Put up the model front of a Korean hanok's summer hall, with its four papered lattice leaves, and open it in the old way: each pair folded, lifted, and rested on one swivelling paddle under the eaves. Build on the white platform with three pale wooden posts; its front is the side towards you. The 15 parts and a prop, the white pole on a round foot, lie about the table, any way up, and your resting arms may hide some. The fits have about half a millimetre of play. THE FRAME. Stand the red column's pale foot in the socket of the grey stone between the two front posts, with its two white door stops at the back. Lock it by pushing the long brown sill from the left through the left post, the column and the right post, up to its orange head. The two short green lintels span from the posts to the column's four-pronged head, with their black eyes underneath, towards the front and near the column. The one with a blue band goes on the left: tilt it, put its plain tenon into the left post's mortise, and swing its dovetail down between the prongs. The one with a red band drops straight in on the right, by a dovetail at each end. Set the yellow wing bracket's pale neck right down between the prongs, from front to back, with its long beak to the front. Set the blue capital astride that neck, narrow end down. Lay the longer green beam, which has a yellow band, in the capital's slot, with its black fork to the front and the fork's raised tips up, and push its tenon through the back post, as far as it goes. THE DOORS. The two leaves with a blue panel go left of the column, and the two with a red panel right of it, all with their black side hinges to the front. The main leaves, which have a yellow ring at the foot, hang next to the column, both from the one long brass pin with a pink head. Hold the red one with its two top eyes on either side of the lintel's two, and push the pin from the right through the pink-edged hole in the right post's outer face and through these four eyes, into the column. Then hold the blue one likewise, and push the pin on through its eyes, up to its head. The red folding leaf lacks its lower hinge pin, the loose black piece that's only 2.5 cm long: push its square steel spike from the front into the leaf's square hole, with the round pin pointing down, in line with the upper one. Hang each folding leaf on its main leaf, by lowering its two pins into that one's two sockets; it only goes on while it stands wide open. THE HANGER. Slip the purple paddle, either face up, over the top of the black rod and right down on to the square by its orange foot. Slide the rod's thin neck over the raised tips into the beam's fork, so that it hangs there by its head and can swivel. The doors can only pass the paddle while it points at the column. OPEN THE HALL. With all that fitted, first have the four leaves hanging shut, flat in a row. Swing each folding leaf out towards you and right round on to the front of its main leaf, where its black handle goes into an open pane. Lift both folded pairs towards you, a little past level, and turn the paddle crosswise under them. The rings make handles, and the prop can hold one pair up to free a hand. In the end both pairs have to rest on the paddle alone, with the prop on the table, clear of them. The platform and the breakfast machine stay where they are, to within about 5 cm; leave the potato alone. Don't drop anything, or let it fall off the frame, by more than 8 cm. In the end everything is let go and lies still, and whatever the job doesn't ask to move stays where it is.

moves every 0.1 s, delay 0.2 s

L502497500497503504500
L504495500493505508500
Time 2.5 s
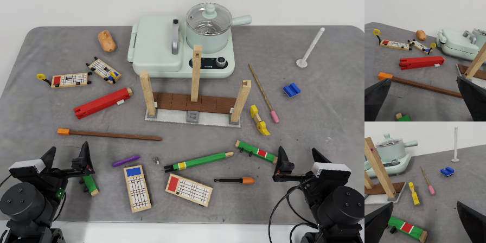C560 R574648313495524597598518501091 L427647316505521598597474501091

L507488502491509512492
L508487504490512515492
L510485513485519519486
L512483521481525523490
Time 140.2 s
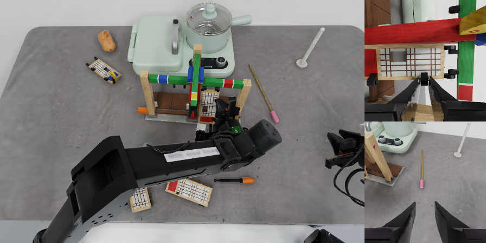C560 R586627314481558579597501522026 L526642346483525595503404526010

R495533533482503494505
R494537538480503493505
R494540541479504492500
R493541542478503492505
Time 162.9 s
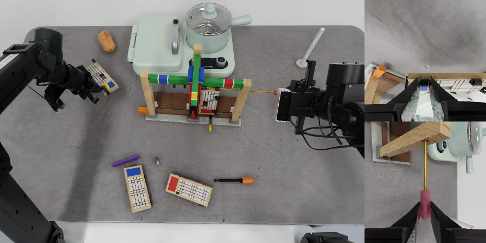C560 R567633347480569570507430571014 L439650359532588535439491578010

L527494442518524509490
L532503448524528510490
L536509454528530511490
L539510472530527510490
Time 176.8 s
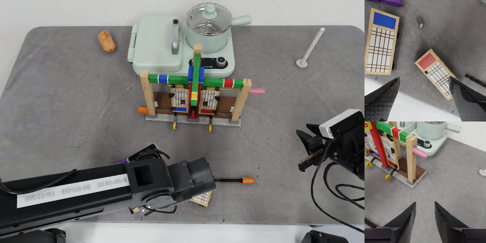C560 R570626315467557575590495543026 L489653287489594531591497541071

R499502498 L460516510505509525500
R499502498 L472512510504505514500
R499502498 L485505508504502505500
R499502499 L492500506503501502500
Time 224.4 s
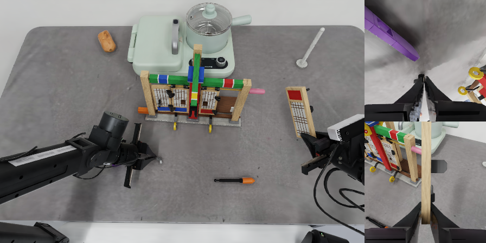C560 R570626313466557575591500541010 L480671317555580524517462591000

L498495495492505505509
L500498494491507505511
L499501492490507506500
L499501492490507506510
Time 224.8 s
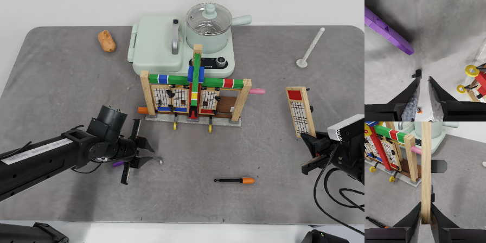C560 R570626313466557575591500541010 L479668317553583519520466592010

L499500492490507506507
L499500492490507506500
L500500492490507506500
L499501492493505504500
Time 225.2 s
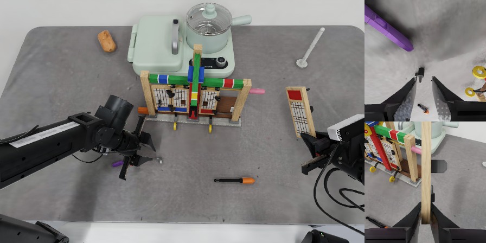C560 R570626313466557575591500541010 L479667316547588505530479593019

L498501492496503502500
L498501494
L499501496
L499501496
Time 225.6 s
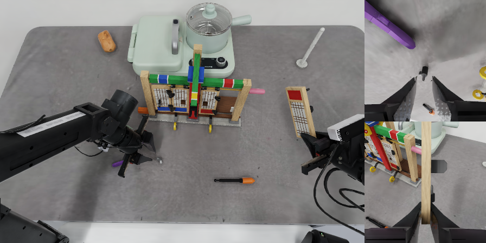C560 R570626313466557575591500541010 L479667315545590499534484593019

L500501496
L499501496
L499501496
L499501496
L499501496
L499501496
L500501497
L500501498
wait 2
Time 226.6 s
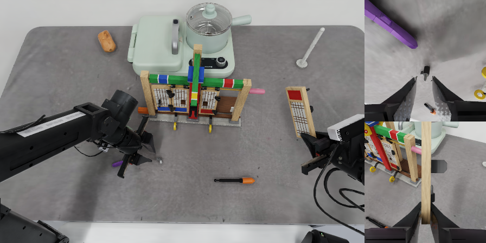C560 R570626313466557575591500541010 L479668315544590498535485593019

L502504500
L504508501500502500500
L506509502
L506509503501503499500
L505509502
L505509501
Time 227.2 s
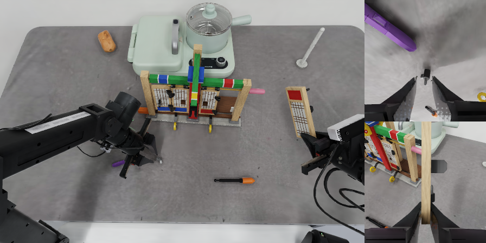C560 R570626313466557575591500541010 L480671315544590496537485592019

L504508500
L503507500
L502504500
L501502500
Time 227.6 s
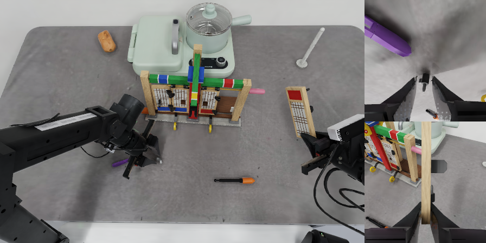C560 R570626313466557575591500541010 L482673315545589496538485591019

hold
hold
hold
hold
hold
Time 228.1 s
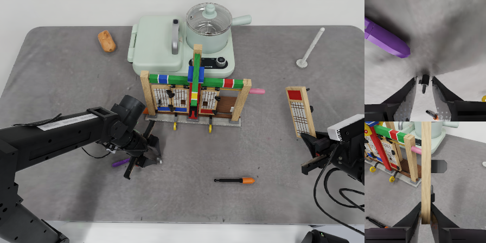C560 R570626313466557575591500541010 L482674315545589496538485591019

hold
L500500501500499501495
L500500501500500501495
L500500501500500500492
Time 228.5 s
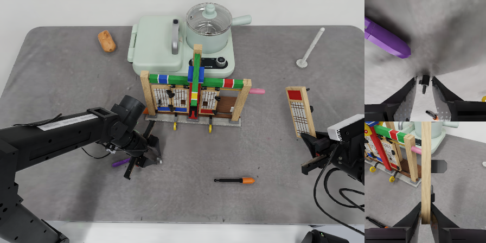C560 R570626313466557575591500541010 L482674315545589496538485591018

L500499501500500500494
L500499502
hold
hold
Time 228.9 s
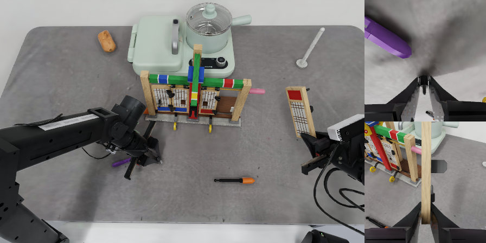C560 R570626313466557575591500541010 L482674315545589496538485591010

hold
L500499501501500500489
L500499501501500500489
L500499501500500500491
L500499501500500500491
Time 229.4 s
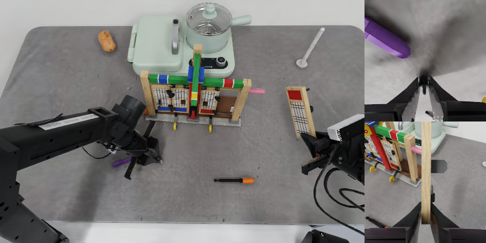C560 R570626313466557575591500541010 L482674315545589496538485591009

L500499501500500500491
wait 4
R495497501503494496491 L500488500
R489494501506488491491 L500476500
R481490501511479486491 L502464504503503497491
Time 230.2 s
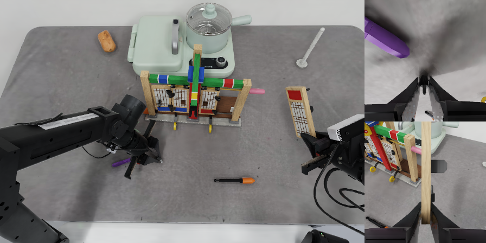C560 R570626313466557575591499542010 L482674315545589496538486592009

R476487502514474482491 L504461506504507494491
R472484501518470479491 L508452509508513488491
R471483500520468478491 L512444511512518484491
R470483497522468479491 L514436511517520482491
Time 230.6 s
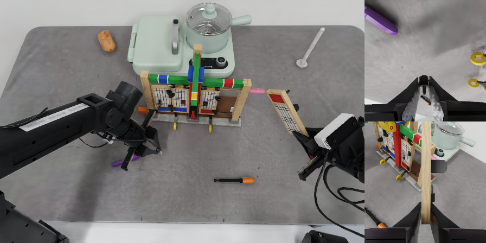C560 R561622314455554571571473565010 L484659319550586497542478588009

R469484496523467479491 L514434508519521481491
R469484494524468480491 L513432502521522481491
R469484493525468481491 L513432499523522481491
R472485491524471483491 L515432492525521482491
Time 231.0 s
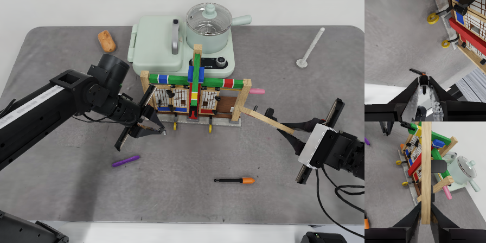C560 R550616312440549564529440574010 L488635323569573501553449568009

R475486491523474485491 L517432488526521482491
R483491493516482490491 L522434481528521482491
R489495495510488494491 L525436475529521481491
R494498497505494497491 L536446471529521481491
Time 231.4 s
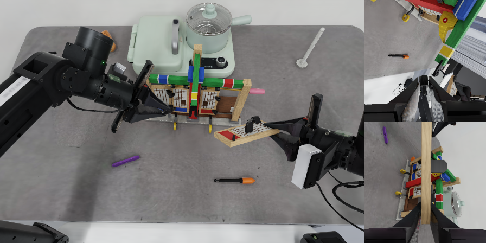C560 R541611309430545555494419558010 L494611320583556502551422535009

R496499498503496499491 L544454470528520480491
R497499498 L548478478520515484491
R497500498501498499491 L547497488513509488491
R497500498 L535509495507504494491
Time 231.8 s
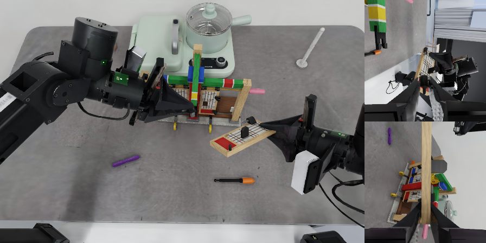C560 R539610309428544554488416553010 L509596309593537495537407498009

R499500499501499499491 L523512498504501496491
L511509497503500497491
L506507496502500498491
L503502496
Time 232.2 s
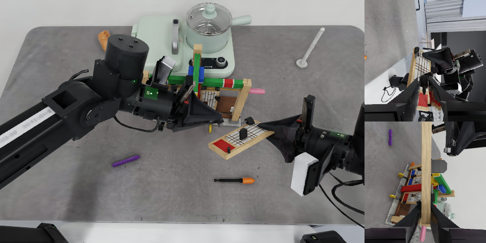C560 R539610308427544553486415551010 L518602307594533494533406493009

L502498497502500498491
L502497498503500497491
L502497498502500498491
L502497498
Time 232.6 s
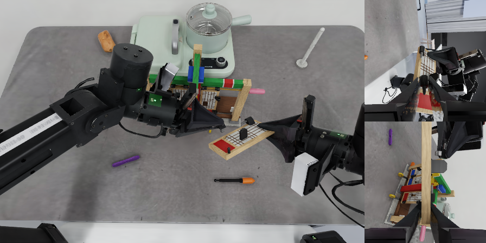C560 R539610308427544553486415551010 L519604307594533494533406494009

L501497497
L501496498502501498491
L501496498502501498491
L501495499502501498491
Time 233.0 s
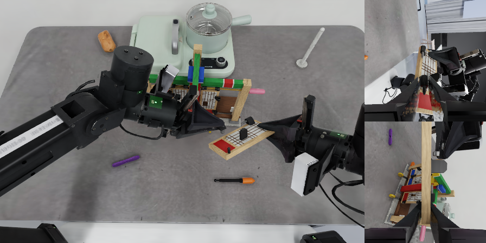C560 R539610308427544553486415551010 L519604306594533495533406494009

L501495499502501498491
L501496498502501498491
L501495498502501498491
L501495499502501498491
L501495499502501498491
L501495498502501498491
L501495498502501498491
L501495499502501498491
L501495499502501498491
L501495499502501498491
L503495496504500497491
L504495494506500495491
L504496495504500496491
L502496499502500498491
L501497500
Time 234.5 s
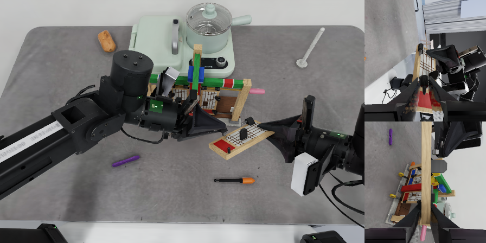C560 R539610308427544553486415551010 L520604305595531496531405491009

L500497499
L500497500
L501497500
L501497500
L501497500
L501497500
L501497500
L501497500
L500497500
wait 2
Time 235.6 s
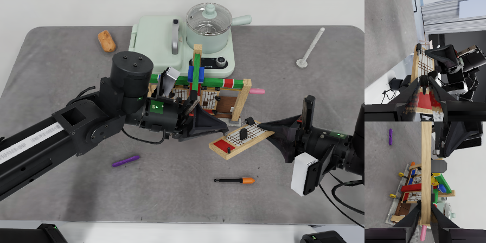C560 R539610308427544553486415551010 L520603305595530496530405490009

hold
L500501499
L500503499500499499491
L500505497
L500507496
L500507496
L501507496
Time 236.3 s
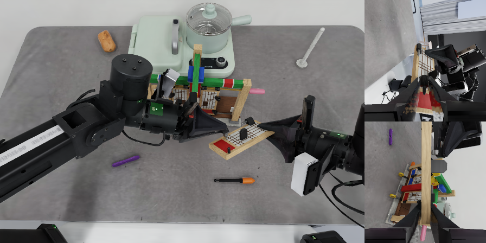C560 R539610308427544553486415551010 L520604304596529497529405490009

L501505497
L500504497
L500504497
L500504498
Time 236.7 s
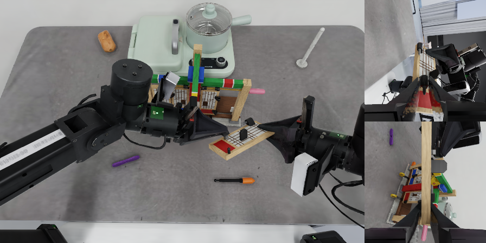C560 R539610308428544553486416552010 L521605304596529498528405489009

L499504498
L499504497
L499504497
L500504497
L500505497
L500505497
L500505497
L500505497
L499505497
L499504498
L498503499
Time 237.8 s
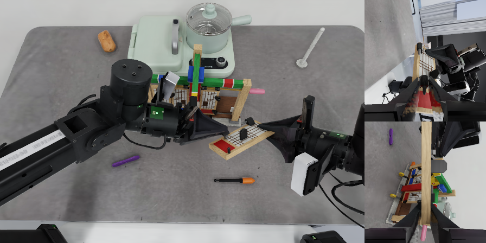C560 R539610308428544553486416552010 L521605304596528498528405489009

L498503499
L497503499
L497503499
L497503499
hold
